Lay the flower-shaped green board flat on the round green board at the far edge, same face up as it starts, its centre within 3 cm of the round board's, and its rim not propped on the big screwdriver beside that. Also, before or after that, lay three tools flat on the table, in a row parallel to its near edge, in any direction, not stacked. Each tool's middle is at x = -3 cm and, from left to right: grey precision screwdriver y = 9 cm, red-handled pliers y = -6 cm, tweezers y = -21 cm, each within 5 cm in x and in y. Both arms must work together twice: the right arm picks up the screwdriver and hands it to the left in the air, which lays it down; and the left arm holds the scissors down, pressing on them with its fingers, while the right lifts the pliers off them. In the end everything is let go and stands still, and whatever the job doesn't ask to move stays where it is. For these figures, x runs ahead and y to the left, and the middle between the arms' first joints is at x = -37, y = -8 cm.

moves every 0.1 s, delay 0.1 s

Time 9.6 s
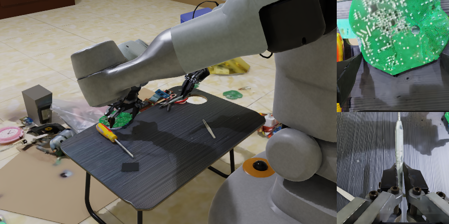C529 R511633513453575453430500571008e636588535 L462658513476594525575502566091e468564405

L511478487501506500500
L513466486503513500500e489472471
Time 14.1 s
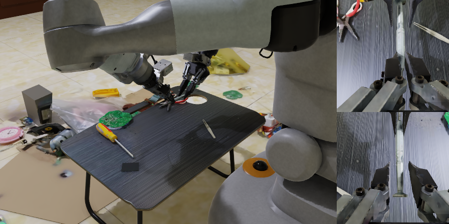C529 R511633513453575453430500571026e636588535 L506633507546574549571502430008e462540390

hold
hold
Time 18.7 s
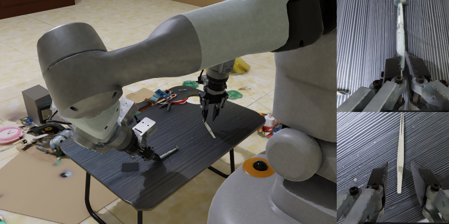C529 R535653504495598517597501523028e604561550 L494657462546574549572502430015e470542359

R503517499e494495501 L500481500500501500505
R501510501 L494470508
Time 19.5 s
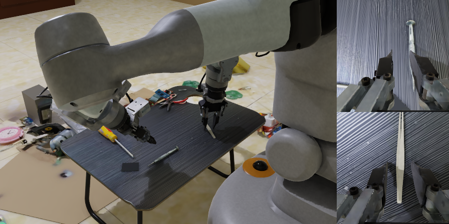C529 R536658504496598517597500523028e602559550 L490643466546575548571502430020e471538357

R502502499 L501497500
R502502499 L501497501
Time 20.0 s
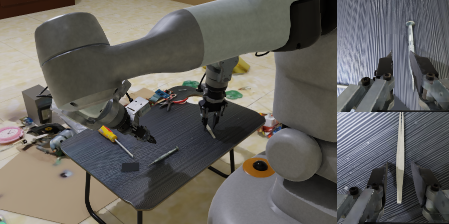C529 R536658504496598517597500523028e602559550 L490643466546574549571502430020e471538357

R502502499
R502502499
R502502499
R502502499
R502502499
R502502499500500500473 L500499500500500500487
R502502499500500500473 L500499500500500500487
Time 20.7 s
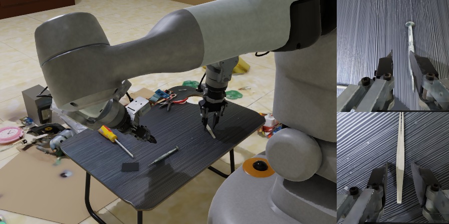C529 R535658505495598517597501523020e602559550 L490643466546574549571502430017e471538357

R503502499500500499481 L500500500499499500491
R501500499500500500493
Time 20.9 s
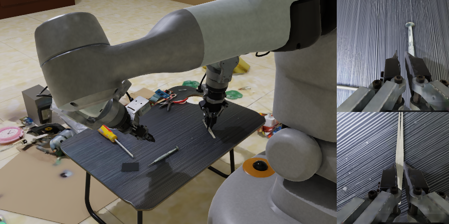C529 R536658504496598517597500523009e602559550 L490643466546575548571501430005e471538356

R501500499500500500493
R501500499500500500493
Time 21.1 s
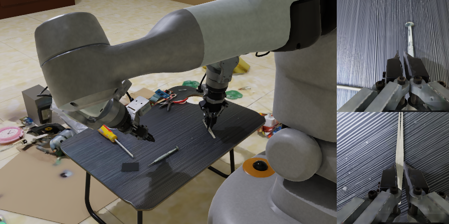C529 R536658504496598517597500523009e602559550 L490643466546575548571501430005e471538356

hold
R501489500500499500493 L499499510
R501477501 L499499520499498501500
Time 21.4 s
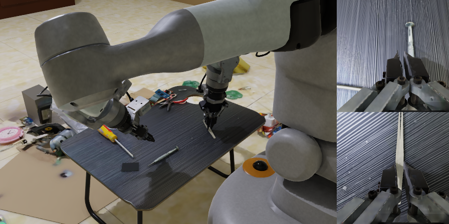C529 R537658504496598517597500523009e602558551 L490643467546575548572501430005e471538358

R505479507500488501493 L498497538499496502500
R510488512500477501493 L498496549498495502500
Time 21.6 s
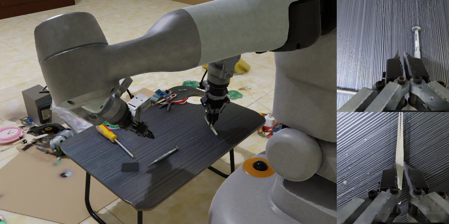C529 R537653505495599516595500530009e605555552 L489642473543576549574501433005e469539362

R518497516500472500493 L499494558498495502500
R518498516500471500493 L498494561498494502500
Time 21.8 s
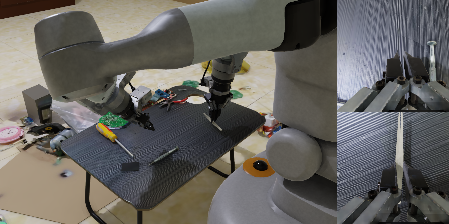C529 R540653507491599515587500549009e611552554 L490641485540577549577501436005e466541370

R520498516500472500493 L498495562498493502500e491518544
R519498515500472500493 L498496562497493503500e494519546
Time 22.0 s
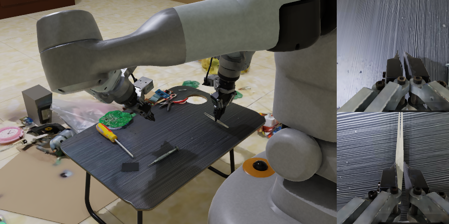C529 R544653510489599512574500567009e618547556 L489640498536579550580501440005e464544379

R517498514500476500493 L502499562497493502500
R515499512500479500493 L505501562497493502500
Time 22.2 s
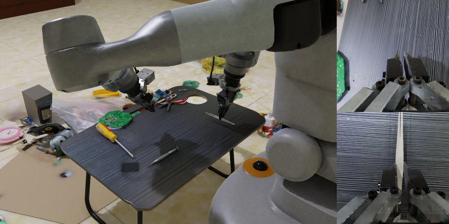C529 R548653513487599510561500580009e624544557 L490639511533580550583501444005e463547389

R511507510500484500493 L508505560496493502500
R510515509500489500493 L510507560496493502500
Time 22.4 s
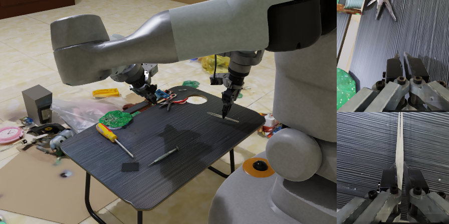C529 R550653514485599508550500587009e628542557 L492640523529582549585501448005e464550401

R506516506500494500493 L514510559496494503500
R504513504 L516512557496494503500
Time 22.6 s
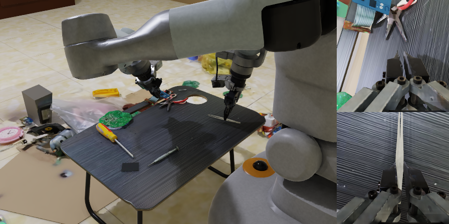C529 R551657516485599507545500589009e630542557 L495642535525584548588502452005e466552413

R500506502 L516512552496494502500
R499502501 L514511548496494502500e520500556
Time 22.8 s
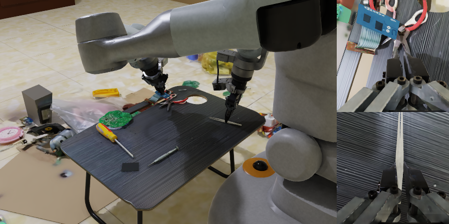C529 R552658516485599507545500589009e630543557 L499644546522586547589502455005e469554425

L509510539496494502500e519494548
L506508532497496502500
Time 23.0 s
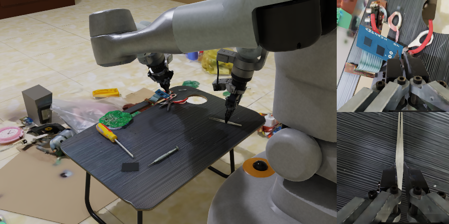C529 R552658516485599507545500589009e630543557 L503645555519587545591501458005e473554434

L501507521497497502500
L501506514498497501500
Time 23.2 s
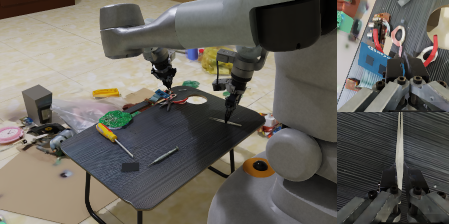C529 R552658516485599507545500589009e630543557 L504647559518588544592502460005e476554440

L500504507
L499502502e501492506
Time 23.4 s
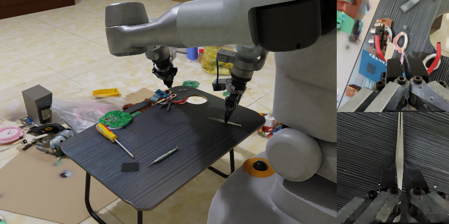C529 R552658516485599507545500589009e630543557 L504647561517588544592502462005e478553443

L500502499e500492504
hold
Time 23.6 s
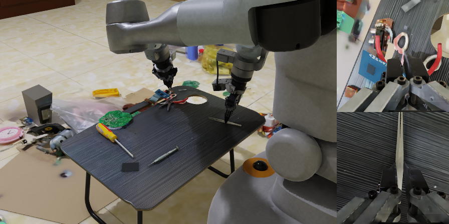C529 R552658516485599507545500589009e630543557 L503647561516588544593502462005e478552443

hold
hold
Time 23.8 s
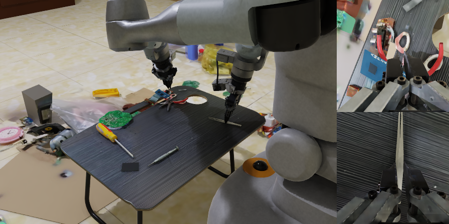C529 R552658516485599507545500589009e630543557 L503647561516588544592502462005e478552443

hold
hold
hold
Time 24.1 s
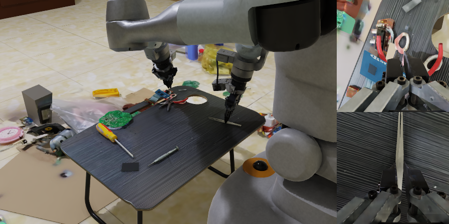C529 R552658516485599507545500589009e630543557 L504647561516588544592502462005e478552444

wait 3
R500498500500500500514
R500497500500500500510
R500488501500499500507 Le500487505
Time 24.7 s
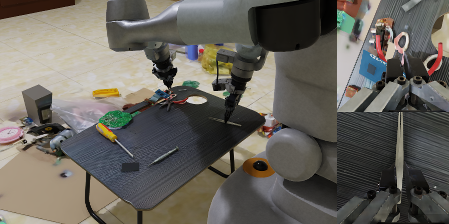C529 R551658516485599507545500589016e630542557 L504647561516588544592502462005e478551444

R500479501 Le500483507
R493480509499490504500 L497499500
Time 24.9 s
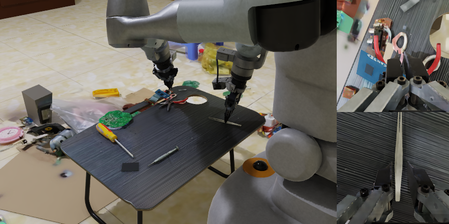C529 R552655516485599507545500590017e631541557 L504647561516588544592502462005e478549445

R487486516498481507500
R488491525498477507500
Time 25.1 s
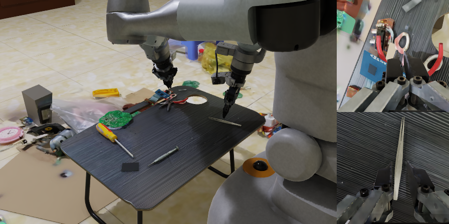C529 R548652518479598503530504595017e636538557 L504647561516588544592502462005e478548445

R488493528498475507500 Le501483507
R488494530498475507500e514479498 L504504507e507485514
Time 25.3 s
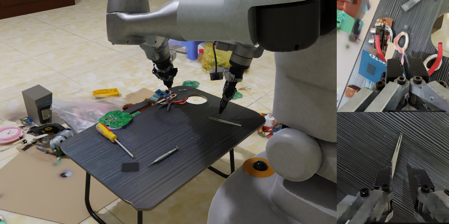C529 R545650523473596496510507599017e640535556 L504648561517588544593501462005e478547446

R488495530498475507500e505476500 L507509513
R487495532499474507500 L511515515
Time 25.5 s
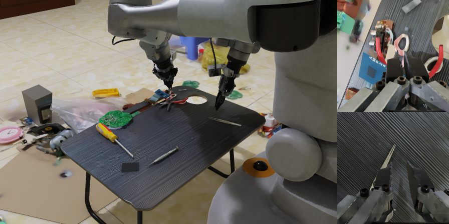C529 R542649527469594488490509599017e642531556 L506649564516588544592502461005e480546449

R486495533498474507500 L509518513
R483497533498475508500 L504517508
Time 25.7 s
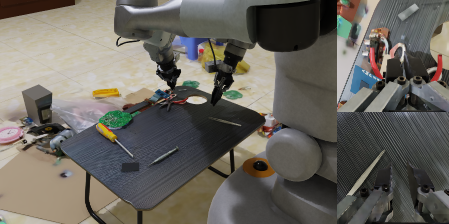C529 R539648532467592480469510595017e640528556 L508652566516588544592502461005e483548452

R480499535498475508500 L500515503
R478502536498474507500e464500504 L497511499e504498505
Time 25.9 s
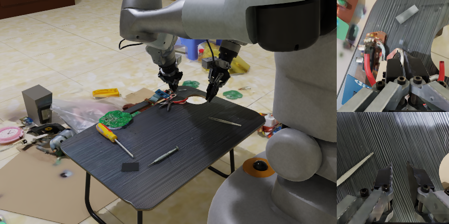C529 R535647537466589471451510587017e635527557 L509655567516588544592502462005e485549453

R474504540499474508500 L499508498e502495504
R474506539499476507500 L499504498
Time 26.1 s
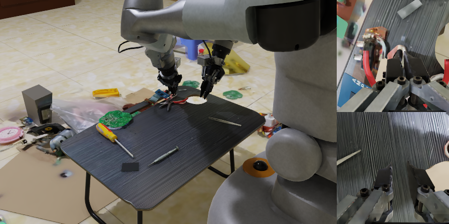C529 R530647543467586462433507574017e627528558 L509657567517588544592502462005e485549454

R475507537499478507500 L498506496
R476505532500482506500 L498505496
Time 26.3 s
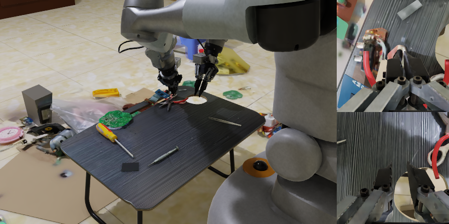C529 R525648549470584455421505561017e617532558 L509657567517588544592502461005e485549454

R481505528500486505500 L498505496
R486503520500490503500e476521494 L498505496
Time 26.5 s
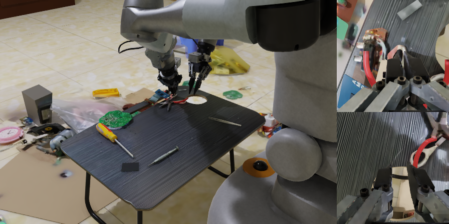C529 R522649553473583451414502551017e610536557 L509657567517588545592502461005e485549454

R490503516500494502500e483518495 L498505496
R493500508 L498505496
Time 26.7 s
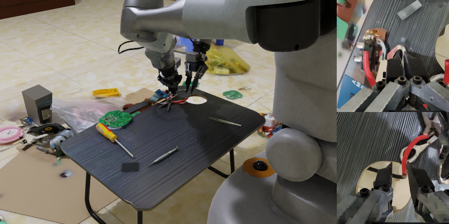C529 R520650556474582450412501547017e606539556 L509657567517588545592502462005e485549454

R496499504 L498505496
R498498500 L498505496
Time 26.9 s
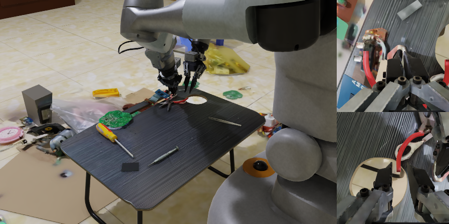C529 R520650558474583450412501547017e605540555 L509657567517588545592502462005e485549454

R499499499 L498504496
R498499498 L498504496
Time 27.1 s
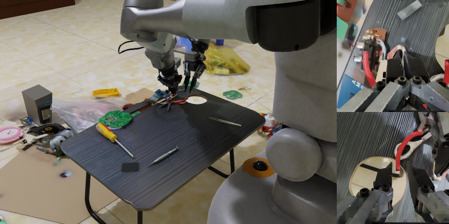C529 R520650558474582450412501547017e605540555 L509657567517588545592502462005e485549454

R498499498 L498505496
R499499499 L498505496
L498505496
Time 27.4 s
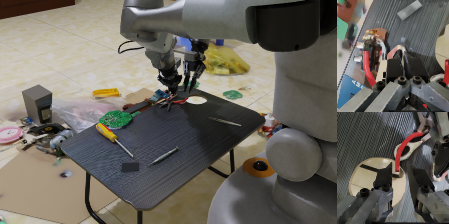C529 R519650558474582450412501547017e605540555 L509657567517588545592502462005e485549454

L498505496
L498505496
L498505496
L498504496
L498505496
R499506497500503500500 L498504497
R498513494500506500500 L498503497
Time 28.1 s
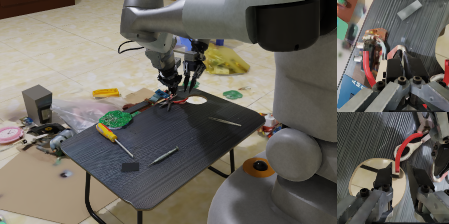C529 R519651557473582450412500548017e605541556 L509657567517588545592502462005e485549454

R501518494500504500500 L498503497
R504518497 L498503497
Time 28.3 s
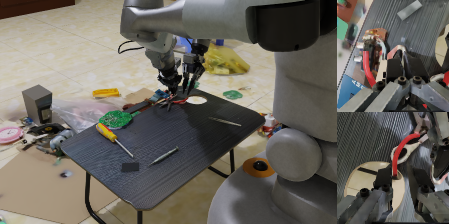C529 R518654556470582451414500551017e606542555 L509657567517588545592502462005e485549454

R503514500 L498503497
R502511501 L498503497
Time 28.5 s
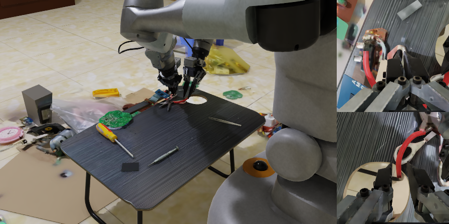C529 R519656555471582451414500551017e605543555 L509657567517588545592502462005e485549454

R501506501 L498503497
R502504502 L498504497e502495504
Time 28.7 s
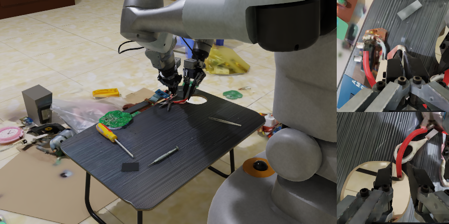C529 R519657555471582451414500551017e605544555 L509657567517588545592502462005e485549454

R501502502 L498504497e502495504
R501502501 L498504497
